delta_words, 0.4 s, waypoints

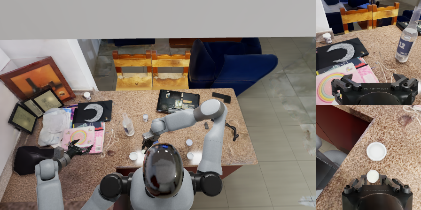R -96 1248 422, -37 90 -22, -53 -1 85, 31. L -454 1099 435, 29 60 75, 94 -1 -35, 102. Camera 1272, 0 84 55, 100 0 0

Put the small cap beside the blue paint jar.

R right 1 down 7 away 2 tipaway 0 close 31
